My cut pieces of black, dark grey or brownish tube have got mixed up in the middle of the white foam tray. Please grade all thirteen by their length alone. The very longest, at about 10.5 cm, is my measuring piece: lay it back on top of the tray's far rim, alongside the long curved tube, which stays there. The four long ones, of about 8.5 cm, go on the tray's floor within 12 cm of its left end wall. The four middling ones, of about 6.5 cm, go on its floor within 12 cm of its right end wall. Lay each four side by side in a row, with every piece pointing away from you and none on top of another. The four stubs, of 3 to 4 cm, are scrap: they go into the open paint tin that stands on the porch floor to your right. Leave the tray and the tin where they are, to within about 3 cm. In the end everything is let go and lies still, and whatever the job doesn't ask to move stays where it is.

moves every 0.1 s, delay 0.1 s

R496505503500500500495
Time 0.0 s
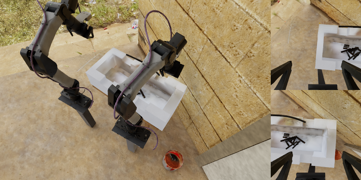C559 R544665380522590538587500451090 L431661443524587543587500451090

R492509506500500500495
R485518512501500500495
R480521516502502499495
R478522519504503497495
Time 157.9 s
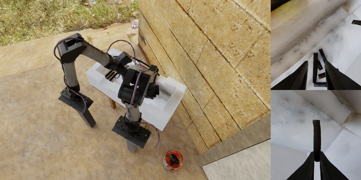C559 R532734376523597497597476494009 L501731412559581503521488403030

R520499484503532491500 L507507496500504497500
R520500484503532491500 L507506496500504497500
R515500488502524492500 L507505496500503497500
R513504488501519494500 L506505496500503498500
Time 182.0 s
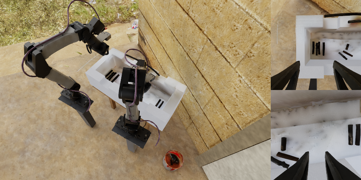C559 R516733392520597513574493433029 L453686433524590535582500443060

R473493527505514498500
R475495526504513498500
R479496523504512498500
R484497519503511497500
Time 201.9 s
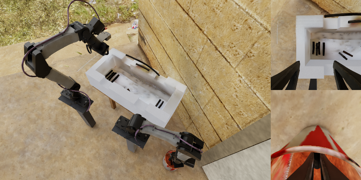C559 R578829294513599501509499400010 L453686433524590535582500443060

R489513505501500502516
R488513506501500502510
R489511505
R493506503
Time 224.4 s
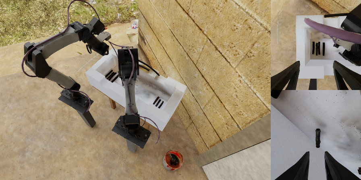C559 R485737403486593467595522523027 L453686433524590535582500443060

R495499497
R495498497
R495498497
R496498498
R497497498
R499497498
R499498498
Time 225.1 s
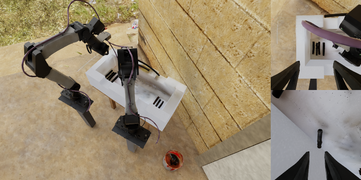C559 R484737403486593466594523523027 L453686433524590535582500443060

R500498499
hold
hold
hold
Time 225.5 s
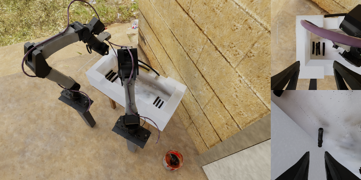C559 R484737403485592465594524523027 L453686433524590535582500443060

hold
R500506500
R500510499
R500520499
R500527499
R500526498
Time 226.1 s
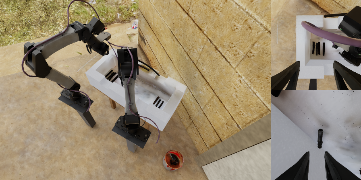C559 R484739403486592464594524523027 L453686433524590535582500443060

R500524500
R499520502
R499519502
R499516500
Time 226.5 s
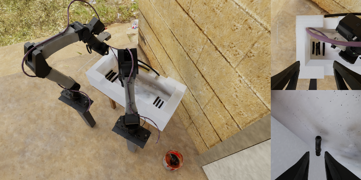C559 R484745402486592464594524523027 L453686433524590535582500443060

R499515499
R498514499
R498514499
R498512498
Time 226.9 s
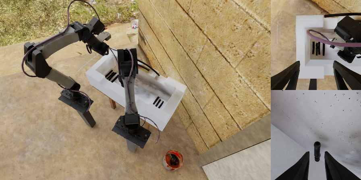C559 R484748403486592464594524523027 L453686433524590535582500443060

R499511498
R499510498
R499509498
R499507497
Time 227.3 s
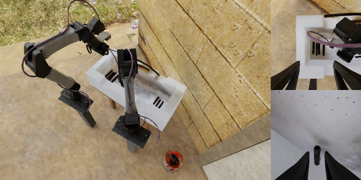C559 R483750403486592465594524524027 L453686433524590535582500443060

R499506497500502500495
R500505497500502500495
R500505497500502500495
R500504498500501500495
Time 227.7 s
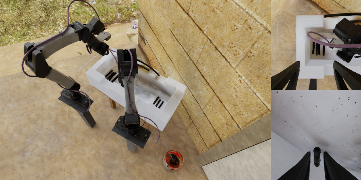C559 R483751403486592465594524524023 L453686433524590535582500443060

R500504498500501500495
R499504498500501501495
R499504498500501501495
R499504498500501501495
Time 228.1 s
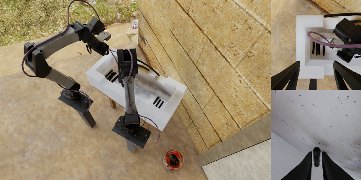C559 R483751402486593465594523523017 L453686433524590535582500443060

R499503498500501501495
R499503499500501501495
R499503499500501501495
R499503499500501501495
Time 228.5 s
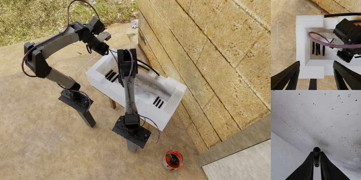C559 R483751402486592465594524523011 L453686433524590535582500443060

R499503499500501500495
R499503499500501500495
R499503499500501500508
R499503499
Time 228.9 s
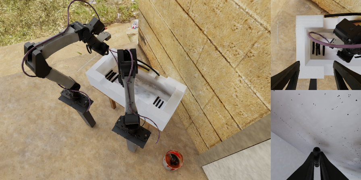C559 R483751402486592465594524523009 L453686433524590535582500443060

R499503499
R499503499
R499503499
R499503499
R499503499
R499503499
R499503499
R501496500
R503490500
R505473500503504499500
R508455499505507498500
R516445497509513495500
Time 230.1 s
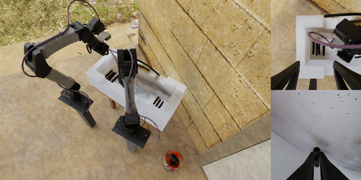C559 R483750402486593465595523523010 L453686433524590535582500443060

R522441495512518493500
R533453491513521491500
R540465489513522490500
R545478490513523489500
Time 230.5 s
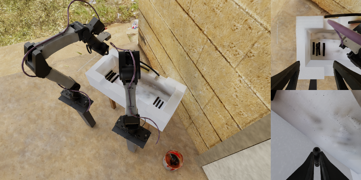C559 R489735399485596478598518510010 L453686433524590535582500443060

R547484492515523488500
R549488495517522487500
R550490497518521487500
R551490501519521487500
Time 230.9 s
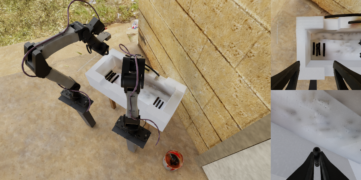C559 R501732391489599490599510489010 L453686433524590535582500443060

R551490502520521486500
R552490501520522486500
R552490501520522485500
R552490502519521486500
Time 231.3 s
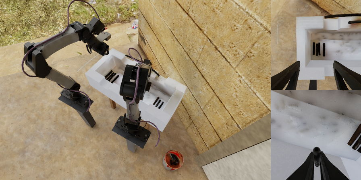C559 R514733386497600505595504468010 L453686433524590535582500443060

R548491504518518486500
R542491506516515487500
R535493507514512488500
R531494508512509490500
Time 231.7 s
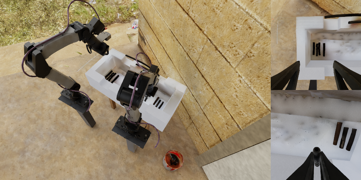C559 R524734383506599515588502453010 L453686433524590535582500443060

R528494508511508491500
R526493509510506491500
R523493509509505491500
R520491509508504492500
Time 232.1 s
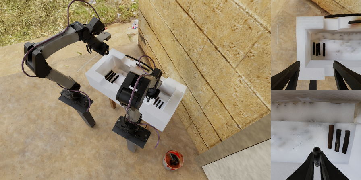C559 R528736382510598519585502447010 L453686433524590535582500443060

R518493509507503493500
R517495509506503493500
R515498508505502493500
R514498507504502494500
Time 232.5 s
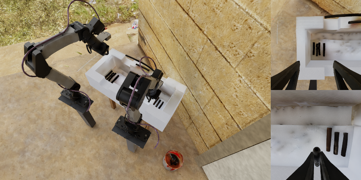C559 R530737382512597522584502445010 L453686433524590535582500443060

R513496507503502494500
R513494507504502494500
R513493507504502494500
R513493506503502494500
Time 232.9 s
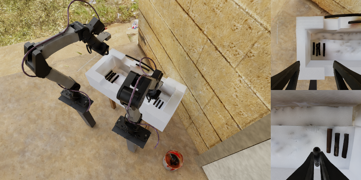C559 R530738383512597523584502445010 L453686433524590535582500443060

R512493505503502495500
R511493505503502495500
R509494504503501496500
R506494504502501497500
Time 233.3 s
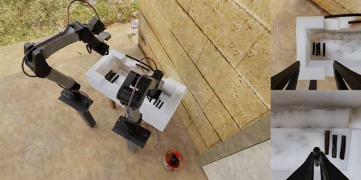C559 R532737383515596523583500444010 L453686433524590535582500443060

R504495503
R502496503
R501497503
R500497502
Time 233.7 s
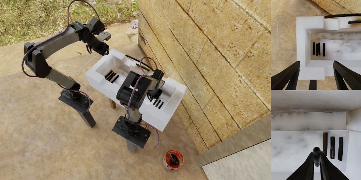C559 R533737383517596524583499444010 L453686433524590535582500443060

R500498502
R500498502
hold
hold
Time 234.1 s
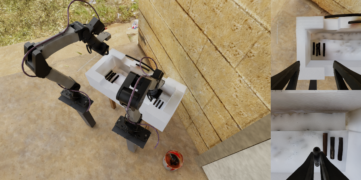C559 R533736384518595525583499444010 L453686433524590535582500443060

hold
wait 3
R499505499
R499510498
R500521498
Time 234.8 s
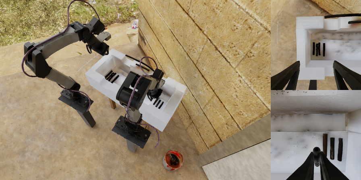C559 R534736384518595525583499444010 L453686433524590535582500443060

R499532497
R498538496
R500535498
R502526502
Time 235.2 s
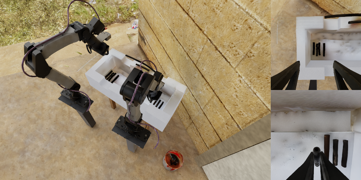C559 R534743384517596524583499444010 L453686433524590535582500443060

R502522502
R500519499
R499516497
R497513495
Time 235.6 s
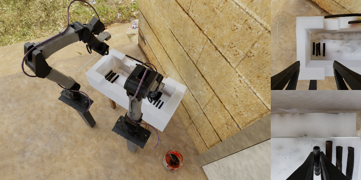C559 R535748386518595525583499444010 L453686433524590535582500443060

R497511494
R496510494
R496509494
R496509494499499502514
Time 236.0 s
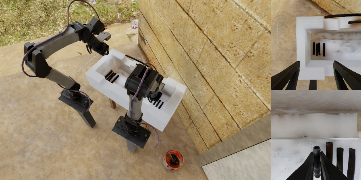C559 R535749387519595526583499443010 L453686433524590535582500443060

R495509492498499502507
R495509492498499502500
R496505495
R498502498
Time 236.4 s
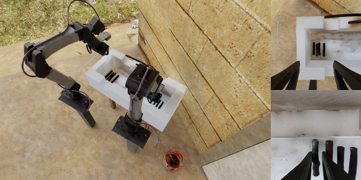C559 R535751385518595525582499443018 L453686433524590535582500443060

hold
hold
R499494500
R499489500
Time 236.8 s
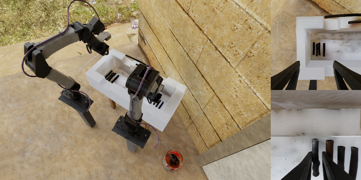C559 R535751385518595525583499444018 L453686433524590535582500443060

R499471499
R500454501
R503435500502500499540
R503428496502500499540
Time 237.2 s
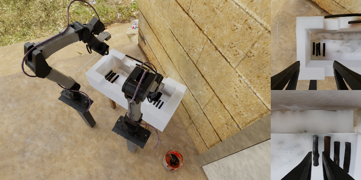C559 R535743385519595526583499444027 L453686433524590535582500443060

R503429483500500500523
R502433474499500501500
R503435467498500501500
R503435466498498501500
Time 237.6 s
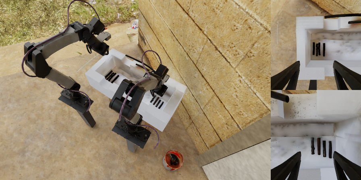C559 R539719383523592532582500442058 L453686433524590535582500443060

R503436467499497501500
R502437469499497501500
R498446473499496501500
R495453477499496502500
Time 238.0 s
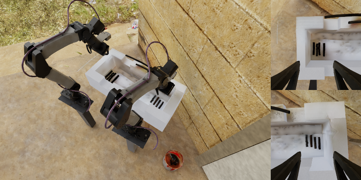C559 R545699375526590534581499441058 L453686433524590535582500443060

R492467482499496502500
R491475487499496502500
R491485492500497502500
R492488496
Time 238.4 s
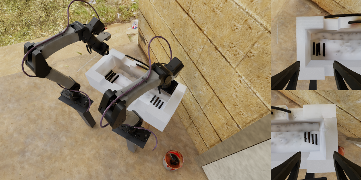C559 R545690370524591533582499442058 L453686433524590535582500443060

R494490498
R496489500
R497489500
R498488501
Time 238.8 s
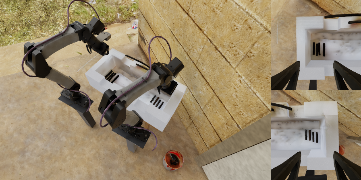C559 R544690369522592532582500443058 L453686433524590535582500443060

R498490501
R499493500
R499498500
hold
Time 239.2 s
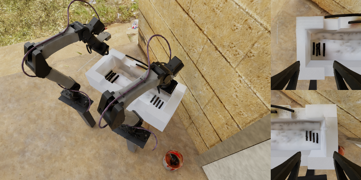C559 R544687369523591534582500443058 L453686433524590535582500443060

hold
hold
hold
hold
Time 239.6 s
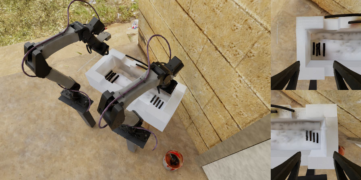C559 R543687369523591534583500444058 L453686433524590535582500443060

hold
hold
hold
hold
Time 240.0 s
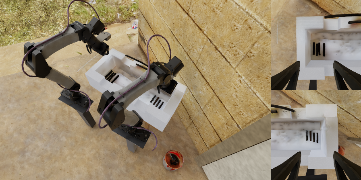C559 R543687369523591534583500444058 L453686433524590535582500443060

hold
hold
hold
hold
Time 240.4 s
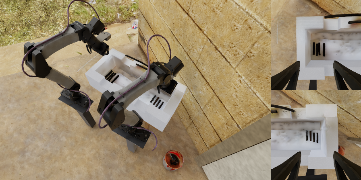C559 R543687369523591534583500444058 L453686433524590535582500443060

done
